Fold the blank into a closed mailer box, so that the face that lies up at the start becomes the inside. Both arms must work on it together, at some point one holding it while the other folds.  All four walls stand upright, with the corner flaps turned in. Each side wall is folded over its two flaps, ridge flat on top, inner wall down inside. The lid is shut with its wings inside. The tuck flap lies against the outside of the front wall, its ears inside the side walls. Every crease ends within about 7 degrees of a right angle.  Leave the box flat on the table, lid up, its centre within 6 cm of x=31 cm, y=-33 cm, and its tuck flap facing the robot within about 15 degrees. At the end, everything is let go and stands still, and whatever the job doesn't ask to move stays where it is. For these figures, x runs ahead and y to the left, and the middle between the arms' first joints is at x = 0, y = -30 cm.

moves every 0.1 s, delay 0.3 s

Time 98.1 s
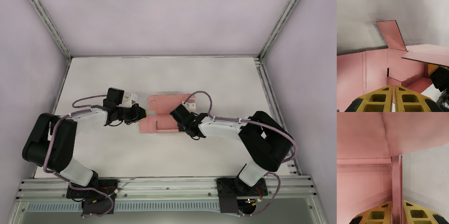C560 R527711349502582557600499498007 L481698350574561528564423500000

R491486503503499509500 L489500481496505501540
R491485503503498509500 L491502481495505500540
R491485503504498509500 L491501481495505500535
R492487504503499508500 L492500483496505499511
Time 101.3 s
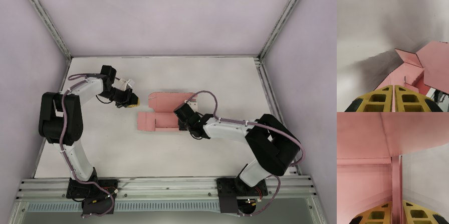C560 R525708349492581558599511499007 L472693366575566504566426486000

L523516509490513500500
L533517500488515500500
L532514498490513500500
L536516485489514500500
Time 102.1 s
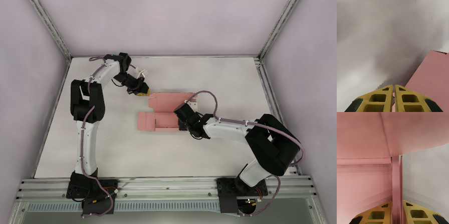C560 R525708349492581558599511499007 L482696376574565484561425476000

L500510485493502501500
L495510481494501501500
L491510475495496500500
L487504475499491499500
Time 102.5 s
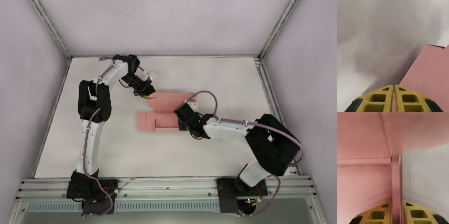C560 R525708349492581558599511499007 L488697372573564476559424474000

L488492483505485497500
L491486493510481496500
L495489496511478496500
L497494496510476496500
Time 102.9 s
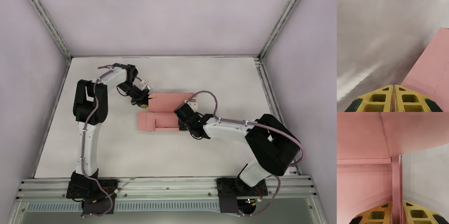C560 R525709349492581558599511499007 L483702360572564474562423483000

L501496497509475496500
L504495499510474496500
L509494503510474496500
L512494506511474497500
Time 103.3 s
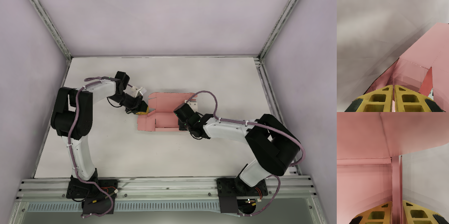C560 R525709349492581558599511499007 L481700351577563493563423492000

L520493509509481498500
L523493510508487499500
L523493512507491499500
L522496507505493500500
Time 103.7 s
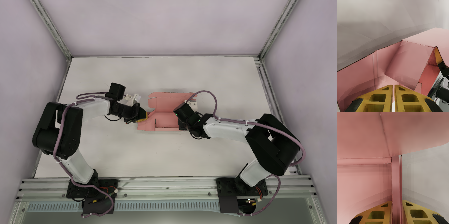C560 R525709349492581558599511499007 L482700347578561510562421500000

L515497506504494501500
L509496508504495501500
L503496509505495501500
L502497509505496501500
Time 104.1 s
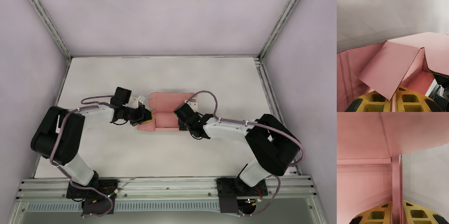C560 R525709349492581558599511499007 L489700346578560516561421502000

L491494504504496502500
L479491501504497503500
L469489496503497504500
L462492492502498505500
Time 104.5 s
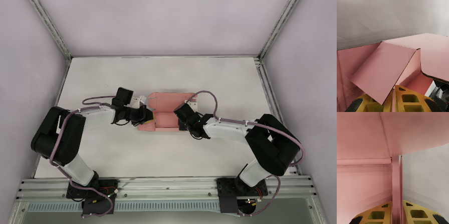C560 R525709349492581558599511499007 L490700347578560518561421502000

L464498486500500506500
L470502482498502506500
L476503482498503505500
L484504485497503503500
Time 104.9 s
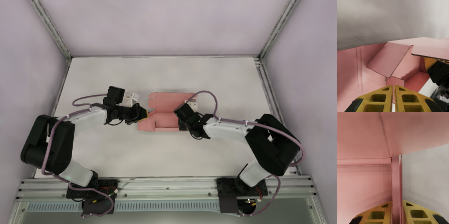C560 R525709349492581558599511499007 L480694347575561524563422500000

L487503486497502502540
L489503487498502502540
L489501487498502501535
L490500489498502501511
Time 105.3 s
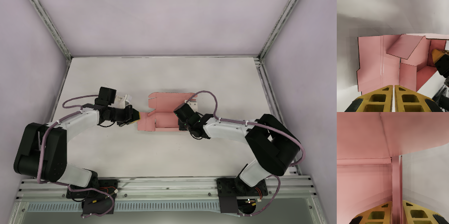C560 R525709349492581558599511499007 L474694345573564524566425500007

L491501490498502501506
L491501489
L491500490
L493500490
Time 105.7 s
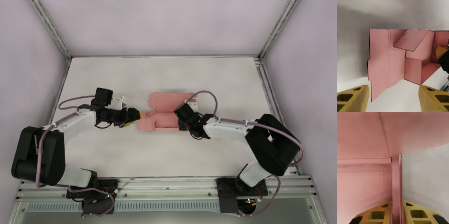C560 R525709349492581558599511499007 L471694342572566523567426501049

L497501491
L499502492
L500502493
L500502494
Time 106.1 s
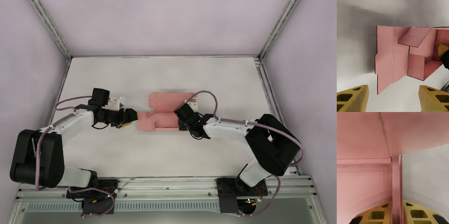C560 R525708349492581558599511499007 L469694342571566523568427500049

L500502495
L499501496
L500501497
hold
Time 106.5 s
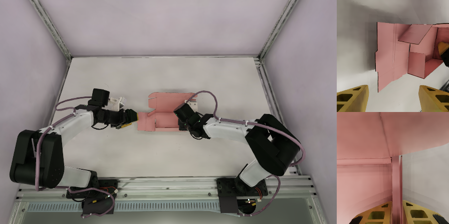C560 R525708349492581558599511499007 L469694341572566522568427500049

hold
hold
hold
hold
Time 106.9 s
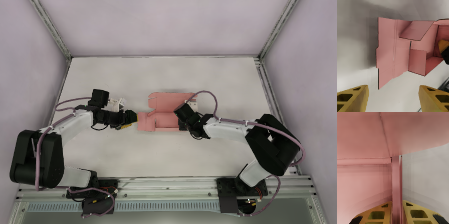C560 R525708349492581558599511499007 L468694340572566521567426501049

L505504513500500499460
L510507525500500497460
L509507525501500497469
L512504533503499496490
L514499536505499496500
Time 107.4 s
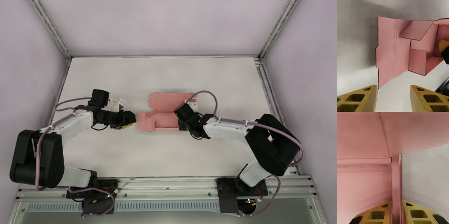C560 R525708349492581558599511499007 L469695340572566520567426501021

L516499539504499495500
L513498532504499496500
L515499525503499496500
L516499521503499496500
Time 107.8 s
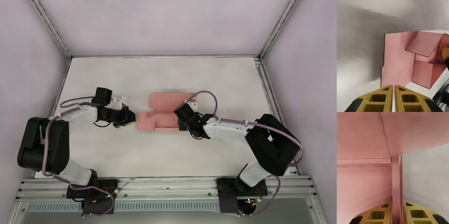C560 R525708349492581558599511499007 L470699347574565520565424503000

L517500521503500497500
L516500521503499497500
L515499521503499497500
L515499520503499497500
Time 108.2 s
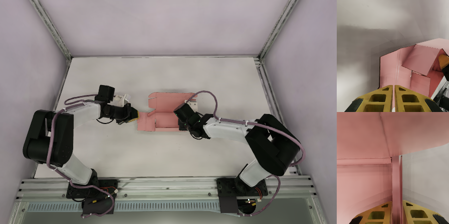C560 R525708349492581558599511499007 L472700349575563520564423503000

L515499520502499497500
L514499519502499497500
L512498517502500498500
L510497515503500498500
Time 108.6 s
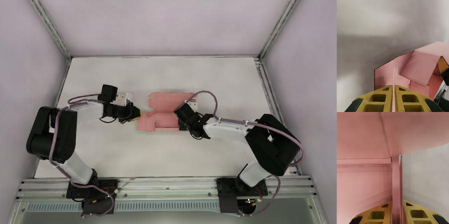C560 R525708349492581558599511499007 L475701352576562520563422503000

L509497514503500498500
L508498513
L508498512
L508499512
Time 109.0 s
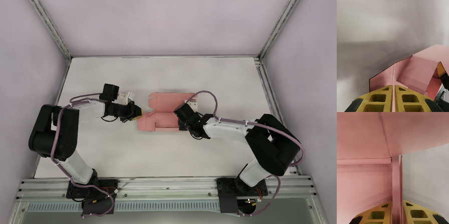C560 R525708349492581558599511499007 L476701353576561521562422503000

L507498510
L504498507
L502498504
hold
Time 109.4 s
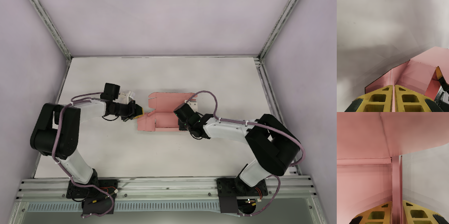C560 R525708349492581558599511499007 L477701355577560521561421502000

hold
hold
hold
L505500497
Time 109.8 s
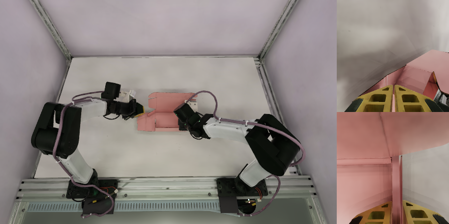C560 R525708349492581558599511499007 L478700356577559522561421501000

L511501495
L515501493
L514501492
L511503491499497502500
L508505490499497503500
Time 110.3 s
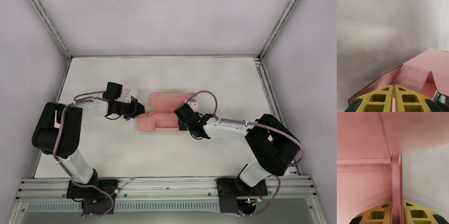C560 R525708349492581558599511499007 L481700355578559521560420500000

L507505488500496503500
L507504488501496503500
L507502489501496503500
L507498491503496503500
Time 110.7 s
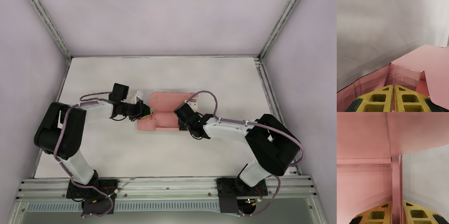C560 R525708349492581558599511499007 L487699353579558519559419500000

L502495496504496502500
L497496498504496502500
L493497501503495503500
L492498500503496503500
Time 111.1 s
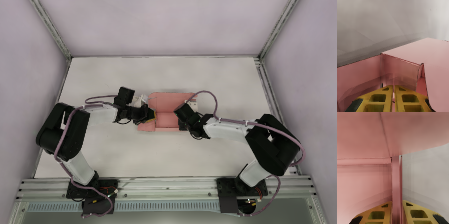C560 R525708349492581558599511499007 L492701349579559517560420501000

L480496496503496504500
L469493492503497505500
L461492489502498506500
L455495487501499507500
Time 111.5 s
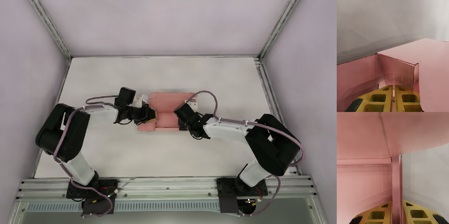C560 R525708349492581558599511499007 L492701349579559519560420502000

L466503485499500507500
L470506479497502506500
L473506478497502506500
L471503479497501505500
